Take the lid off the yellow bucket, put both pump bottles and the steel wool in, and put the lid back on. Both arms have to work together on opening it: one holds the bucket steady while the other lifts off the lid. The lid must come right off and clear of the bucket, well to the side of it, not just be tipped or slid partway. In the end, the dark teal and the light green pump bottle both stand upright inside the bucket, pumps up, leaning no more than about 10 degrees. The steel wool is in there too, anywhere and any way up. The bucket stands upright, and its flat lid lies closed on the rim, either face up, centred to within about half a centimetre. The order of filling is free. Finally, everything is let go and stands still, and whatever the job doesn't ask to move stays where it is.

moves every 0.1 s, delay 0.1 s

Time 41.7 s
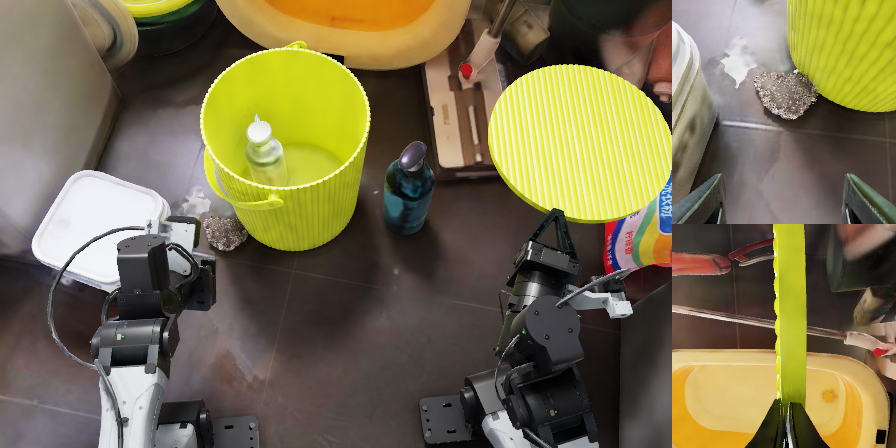C565 R575680335536498593502600501004 L449723333507572569600498493057

L503516499506507500500
L504509502507507500500
L505507503506507500500
L504505503506506499500
L504504502505506499500
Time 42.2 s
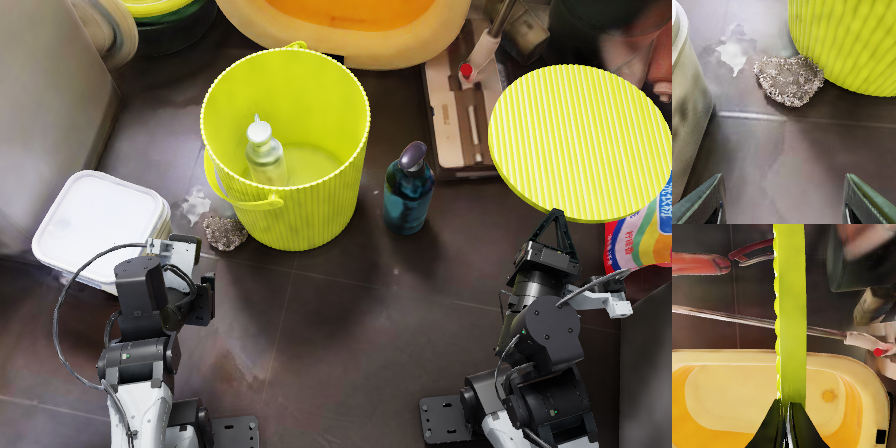C565 R575680335536498593502600501004 L447730331508570571599499490057

L504505501504505499500
L505504501504505500500
L505505501504505500500
L504505501504505500500
L504502502504505499500
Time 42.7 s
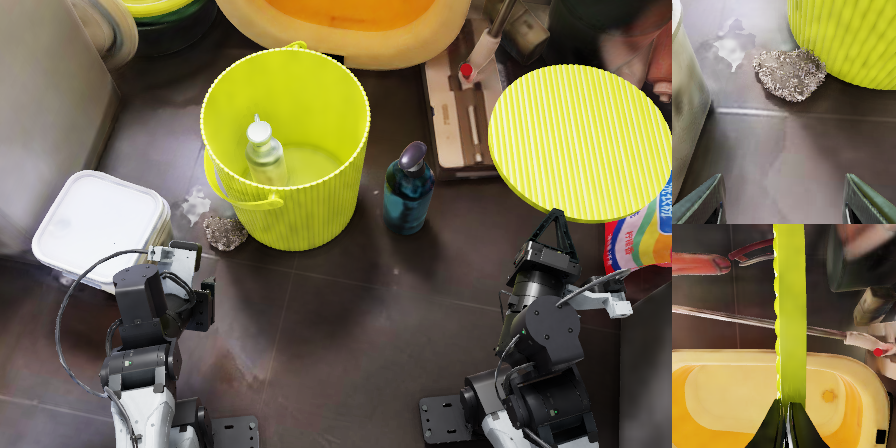C565 R575680335536498593502600501004 L447734330509569572599499489057

L505499503504505499500
L506496504504505499500
L506497503504505499500
L506497502503504499500
L506498502503504499500
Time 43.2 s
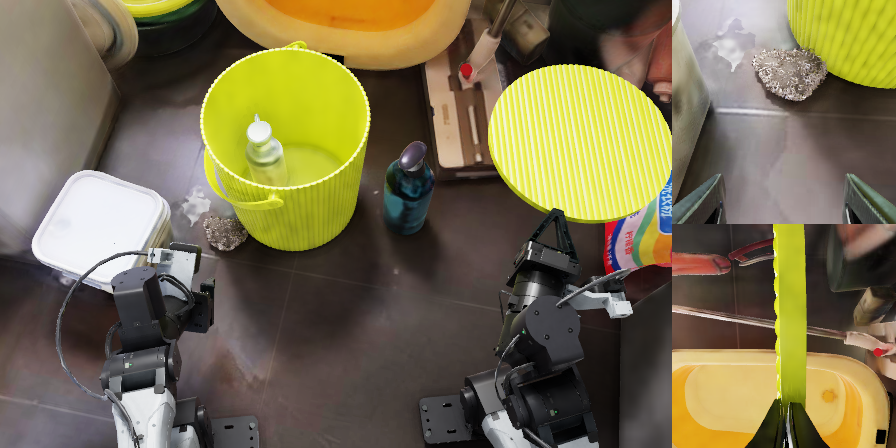C565 R575680335536498593502600501004 L447734330510568573599499488057

L505498502502503499500
L504499502
L502499501
hold
hold
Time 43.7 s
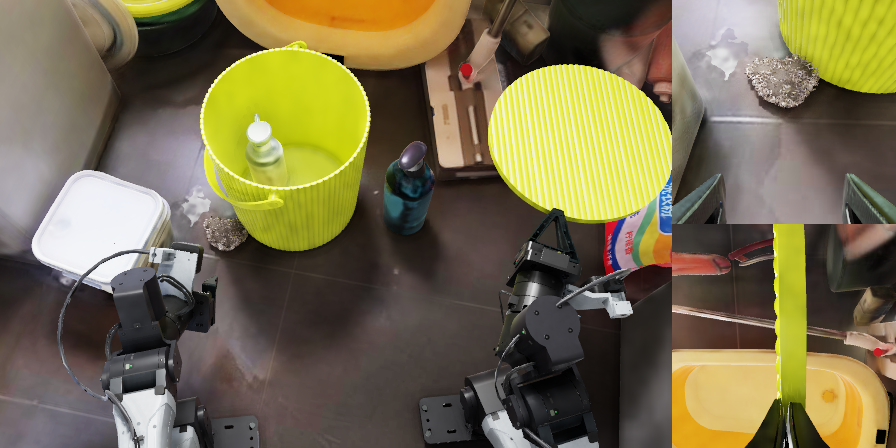C565 R575680335536498593502600501004 L448734331512566574599499485057

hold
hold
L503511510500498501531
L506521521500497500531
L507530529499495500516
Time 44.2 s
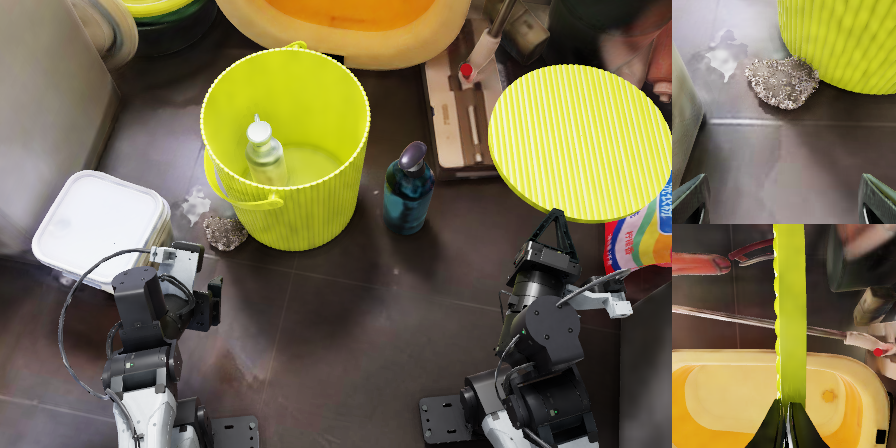C565 R575680335536498593502600501004 L449736332513566574599499484080

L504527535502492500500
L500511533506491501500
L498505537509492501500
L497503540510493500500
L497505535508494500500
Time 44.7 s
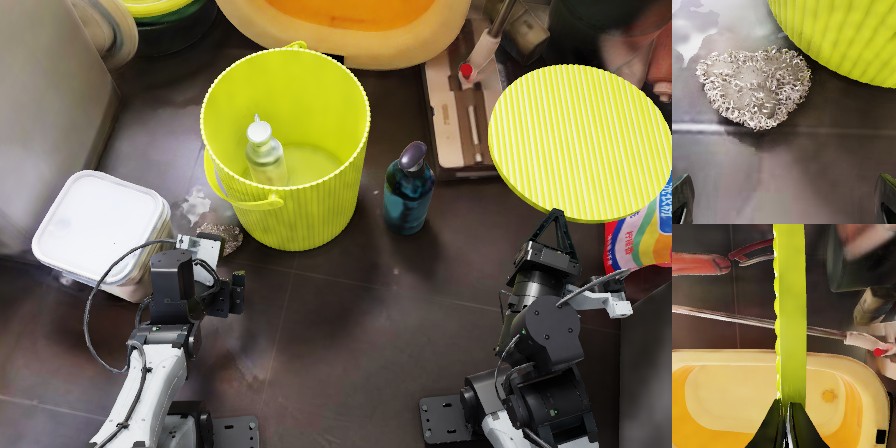C565 R575680335536498593502600501004 L452750341512571569599498486088

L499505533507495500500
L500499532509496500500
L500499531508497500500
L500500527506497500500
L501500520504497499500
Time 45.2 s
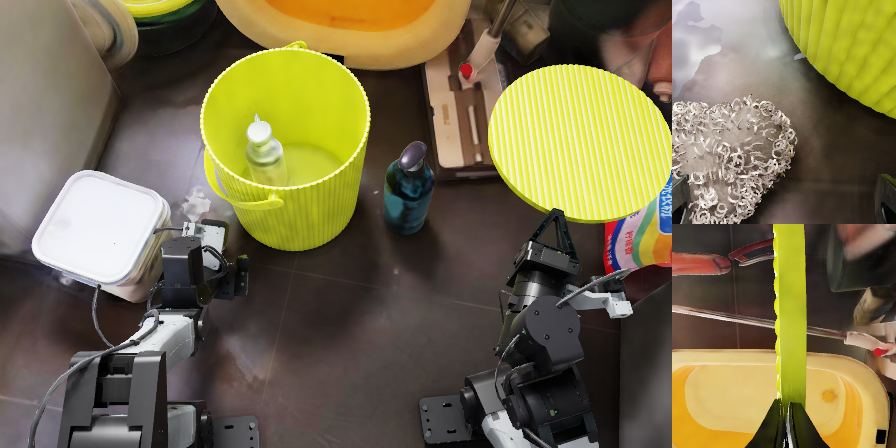C565 R575680335536498593502600501004 L452756350509569572599500488088

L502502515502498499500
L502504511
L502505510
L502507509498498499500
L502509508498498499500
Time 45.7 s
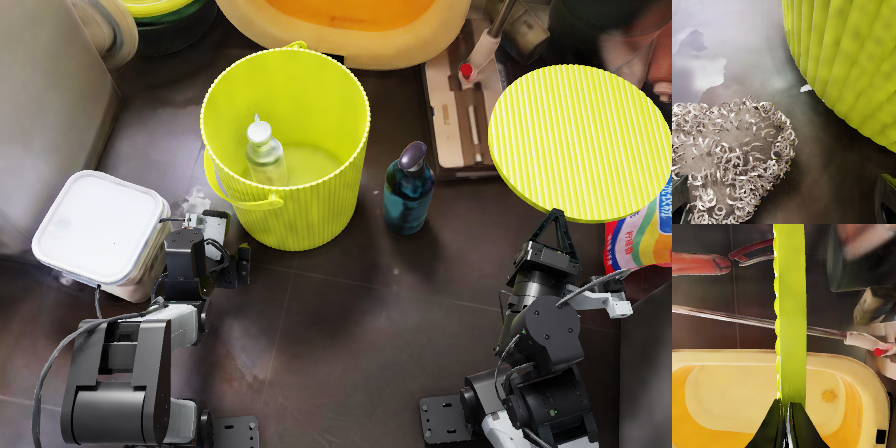C565 R575680335536498593502600501004 L452757355508566575599501489088

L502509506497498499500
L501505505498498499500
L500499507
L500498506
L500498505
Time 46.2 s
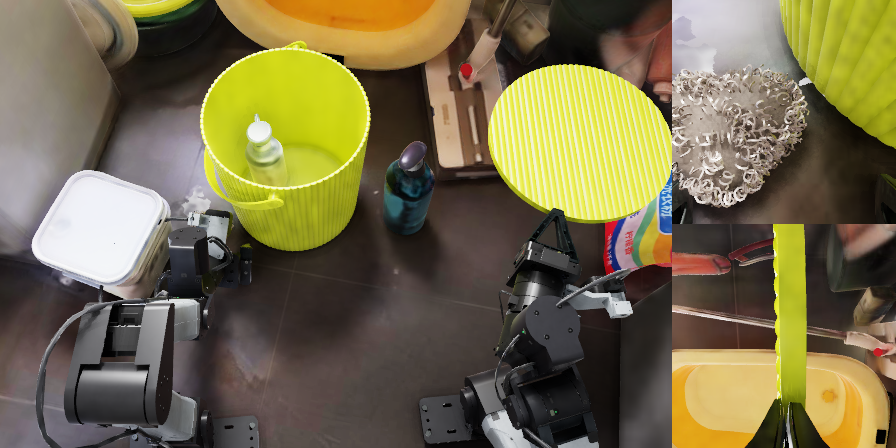C565 R575680335536498593502600501004 L452760356509568573599500488088

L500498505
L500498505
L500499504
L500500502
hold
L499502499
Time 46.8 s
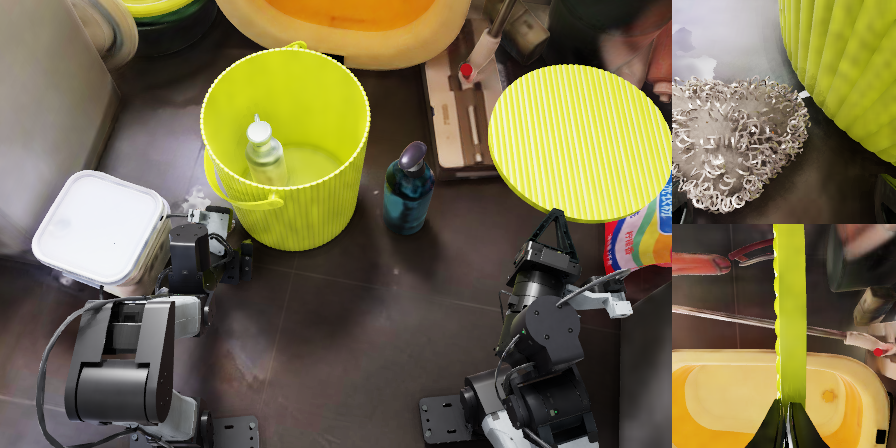C565 R575680335536498593502600501004 L453759357509567574599499489088

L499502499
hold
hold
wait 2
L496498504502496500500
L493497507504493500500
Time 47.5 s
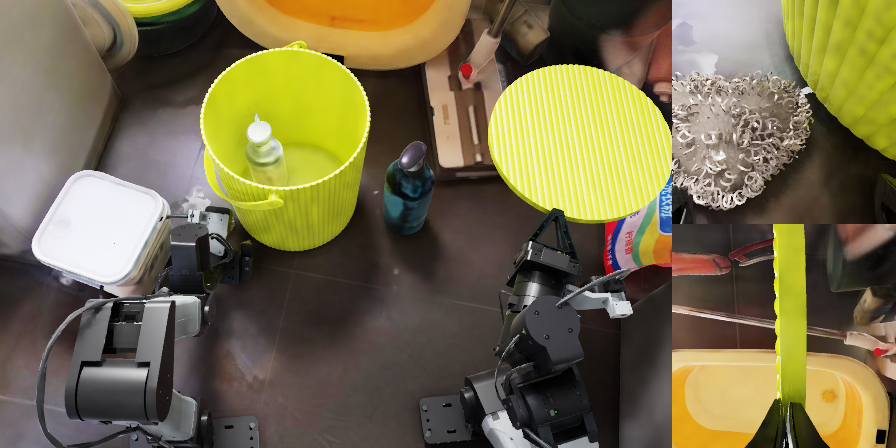C565 R575680335536498593502600501004 L452759357508568573600499490088

L491496510505491500500
L490495511506490499500
L490495511506490499500
L491495511507490499500
L492495511507490500500
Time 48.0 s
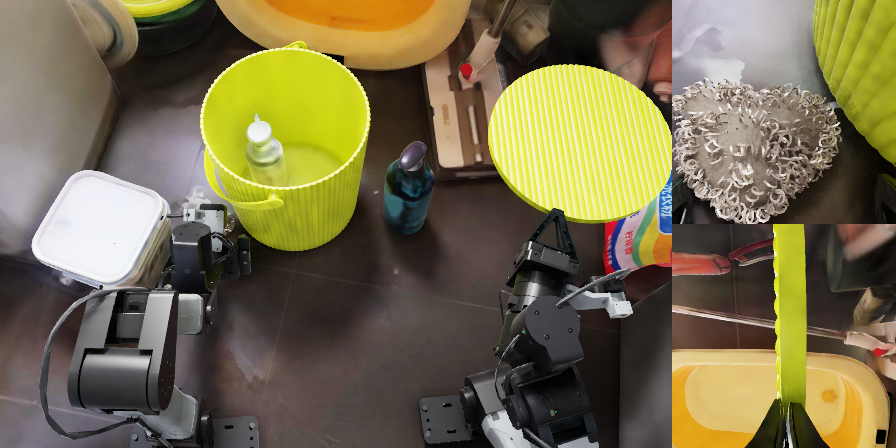C565 R575680335536498593502600501004 L450759360501565576600499500088

L494495509506492500500
L494496508505492500500
L494496507505493500500
L495496506505495500500
L496496504504496499500
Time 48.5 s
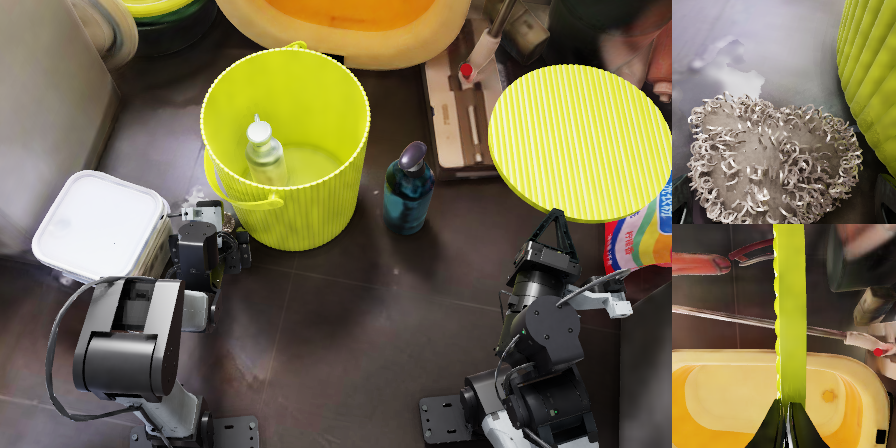C565 R575680335536498593502600501004 L448759362494562578600500508088

L497496503503498499500
L498496502
L498497502
L498497502
L499498501
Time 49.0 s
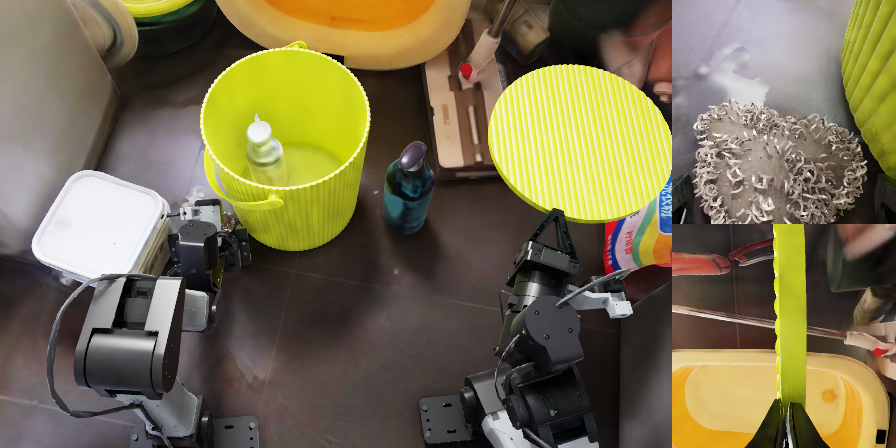C565 R575680335536498593502600501004 L448759363493560579599499510088

hold
hold
L499501498
L499502498
L500502498
L500502498
L500502498
L500502498
L500502498
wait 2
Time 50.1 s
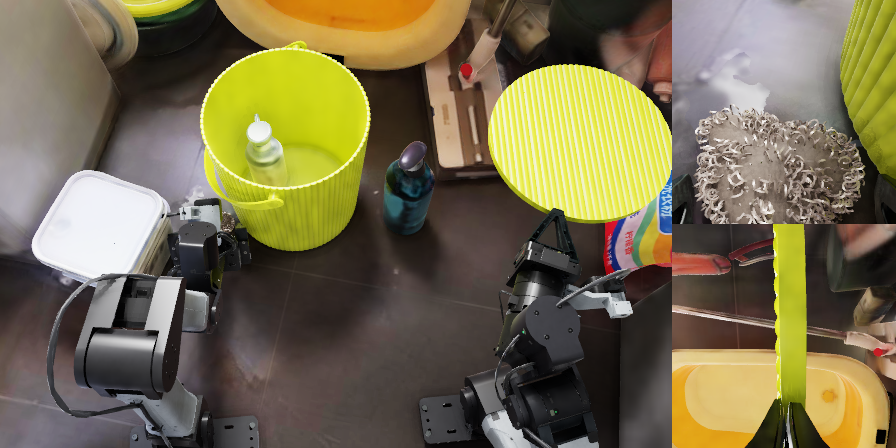C565 R575680335536498593502600501004 L448758363493559580599499510088

hold
hold
L500500500500500501460
L500500500500500501460
L500500500500500500460
L500500500500500500460
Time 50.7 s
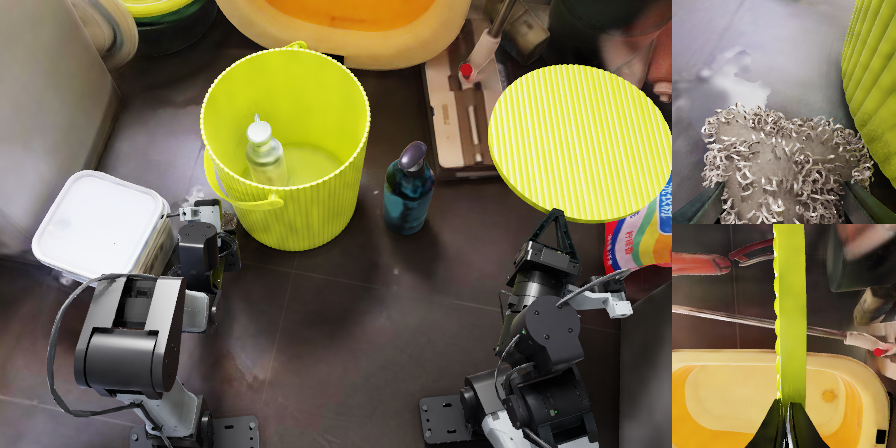C565 R575680335536498593502600501004 L448759363492560580599499510049

L500500500500500500460
L500500500500500500460
L500500500500500500460
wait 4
L501494495
L502488489
L506476471
